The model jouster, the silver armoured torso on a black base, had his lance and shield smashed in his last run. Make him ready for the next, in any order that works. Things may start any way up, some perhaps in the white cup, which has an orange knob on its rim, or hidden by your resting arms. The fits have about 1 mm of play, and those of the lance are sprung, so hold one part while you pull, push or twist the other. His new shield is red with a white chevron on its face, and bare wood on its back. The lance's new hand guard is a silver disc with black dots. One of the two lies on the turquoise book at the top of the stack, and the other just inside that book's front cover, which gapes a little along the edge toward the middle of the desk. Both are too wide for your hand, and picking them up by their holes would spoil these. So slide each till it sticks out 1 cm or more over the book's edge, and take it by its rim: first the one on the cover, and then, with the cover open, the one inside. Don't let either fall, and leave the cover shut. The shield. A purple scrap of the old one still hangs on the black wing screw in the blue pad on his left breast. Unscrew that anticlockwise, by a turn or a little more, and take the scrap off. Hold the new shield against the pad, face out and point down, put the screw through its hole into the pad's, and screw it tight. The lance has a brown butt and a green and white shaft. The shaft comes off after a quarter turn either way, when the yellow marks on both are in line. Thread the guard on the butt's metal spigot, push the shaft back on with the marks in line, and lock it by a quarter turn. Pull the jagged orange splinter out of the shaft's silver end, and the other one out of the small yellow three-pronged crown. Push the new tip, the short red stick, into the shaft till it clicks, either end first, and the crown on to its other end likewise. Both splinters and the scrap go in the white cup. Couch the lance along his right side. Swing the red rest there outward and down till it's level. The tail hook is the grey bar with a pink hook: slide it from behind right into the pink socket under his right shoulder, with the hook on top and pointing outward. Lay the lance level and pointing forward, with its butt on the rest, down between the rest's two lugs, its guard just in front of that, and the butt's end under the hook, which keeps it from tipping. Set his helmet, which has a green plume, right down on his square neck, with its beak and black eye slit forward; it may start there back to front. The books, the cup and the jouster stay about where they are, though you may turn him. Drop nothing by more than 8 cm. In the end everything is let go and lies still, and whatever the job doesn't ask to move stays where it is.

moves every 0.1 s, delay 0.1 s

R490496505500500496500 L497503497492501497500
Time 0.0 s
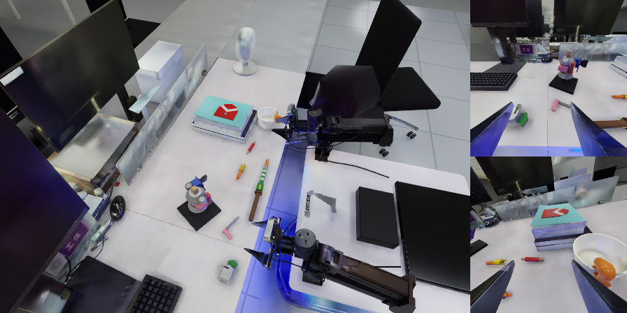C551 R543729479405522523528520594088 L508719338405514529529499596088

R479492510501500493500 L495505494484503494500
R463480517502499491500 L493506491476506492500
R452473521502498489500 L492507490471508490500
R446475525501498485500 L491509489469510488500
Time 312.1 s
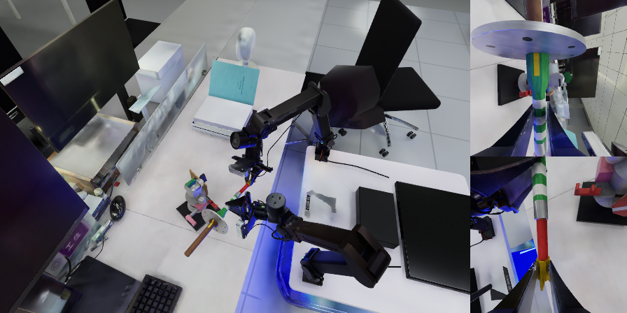C551 R511722392493584447421528554019 L490716364405518524487403522018

R487485484492498509490 L511509520499513496490
R487485484492498509490 L511509520500513497490
R488485485493498508490 L511509521500513497490
R491489488494499506490 L509507517500511497490
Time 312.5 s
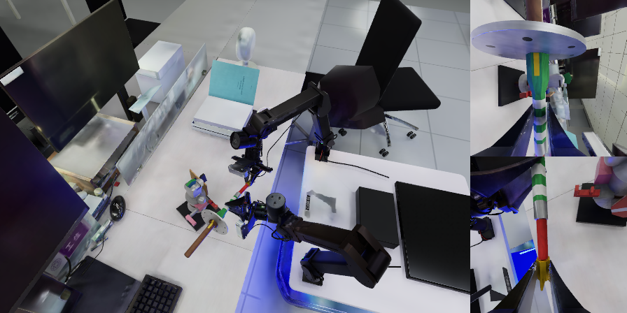C551 R511722392492584447421527555019 L489716364404519523487403522018

R494492491496499504490 L508506515500509498490
R496494493497499503490 L507505513500508498490
R497495494497499503490 L506504512500507498490
R499496495498499502490 L506504510500506498490
R501498497499499501490 L505503508500505499490
R502499499500500500490 L504502506500504499490
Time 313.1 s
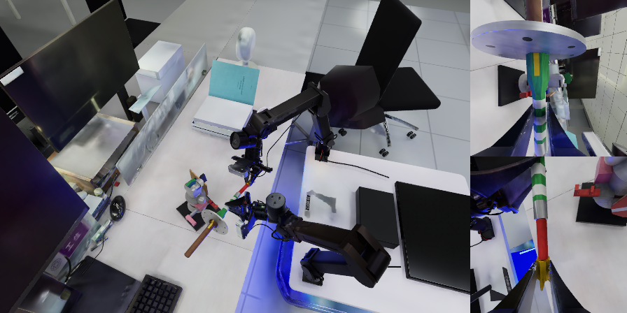C551 R511722392493585447421527555019 L489716364404519523487403522018

R503500500501500499490 L502501504500502500490
R504500501 L502501504
R503500500 L502501503
L502501503
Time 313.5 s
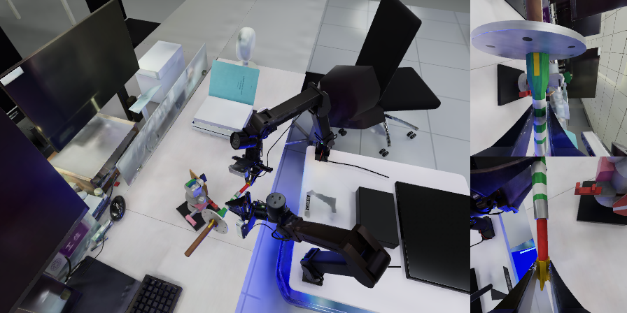C551 R511722392493585447421528555019 L490716364405518523487403522018

L502501503
L502501503
L502501502
L502502502
L501501502
L501501502
L501501502
L501501502
L501501502
L501501502
L501501502
L501501502
L501501502
L501501502
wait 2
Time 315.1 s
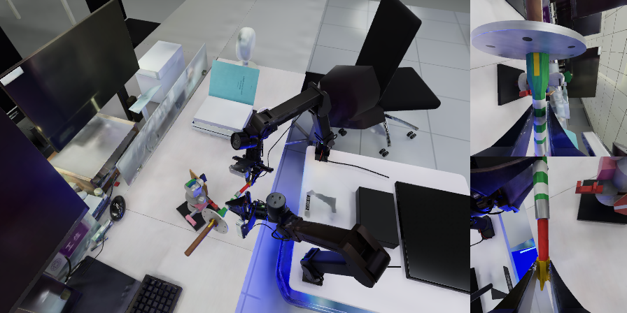C551 R512722392493585448421528555019 L490716365405518524487403522018

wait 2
R499500500500500500514
R499500500500500500514
R499500500500500500512
R499500502 L499500496
R498500502 L498500495
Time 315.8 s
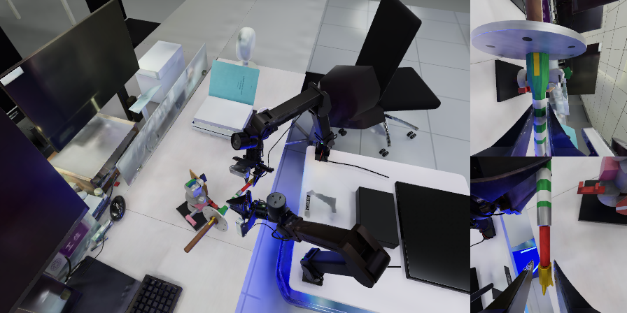C551 R512722391494585447421528554031 L491716366406519527487403522018

R499501502 L499500496
R499501502 L499500496
R499502503 L499500496
R499502503 L499499496
R500493508 L499499496
R501483514 L499500496
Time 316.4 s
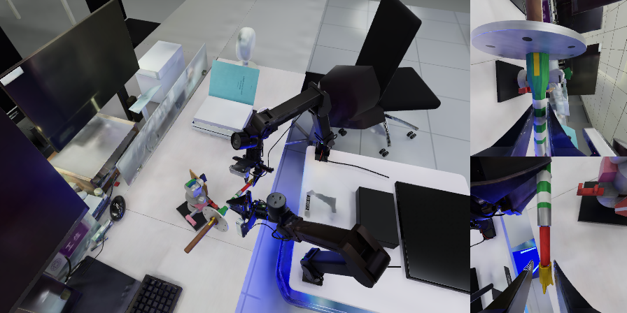C551 R512721391494585447421528554031 L491716366405519527487403522018

R504478523499503500500 L499500497
R505478531498506501500 L499500497
R506487544496514503500 L504498505499500495490
R507495554493521504500 L510496512497502490490
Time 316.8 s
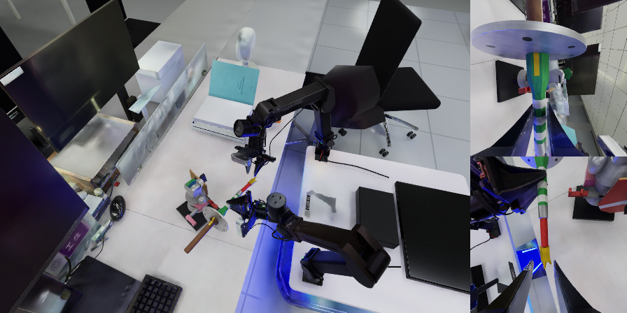C551 R514713399489583445423528558031 L491716366406519527487404523018

R504496559491525506500 L519494525495505483490
R501494557490526507500 L524495531492506478490
R502494557490525508500 L529497534488506475490
R502495558490524508500 L530499532486505476490
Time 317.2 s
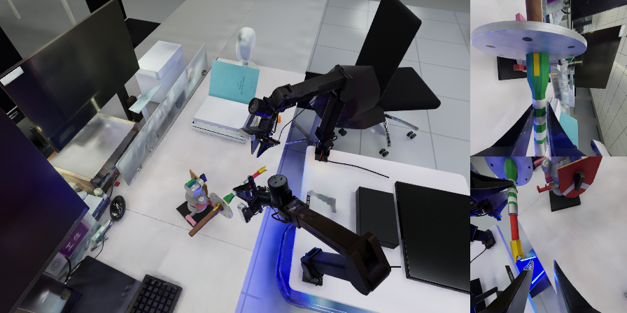C551 R517711422466575443441530575031 L498712379415539535470409529018

R502495558490524509500 L525502525486503480490
R503495558491523509500 L519503518487501485490
R503494558492523509500 L509510514490499490490
R504494559493522510500 L501514512492499494490
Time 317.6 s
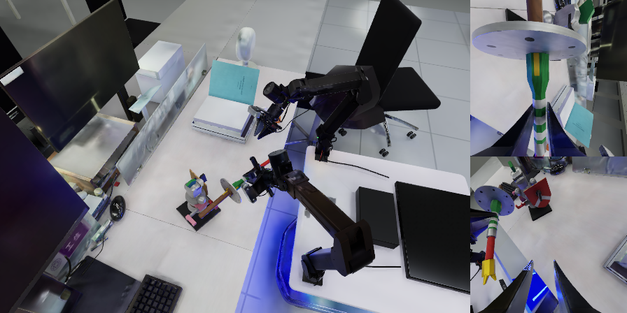C551 R520709444442563449463535586031 L507711391429563533453423544018

R505495559493521510484 L493519509495498498490
R505495560494521510484 L488520509497498500490
R505495560495520511481 L486517508
R505495559495519511489 L487516506
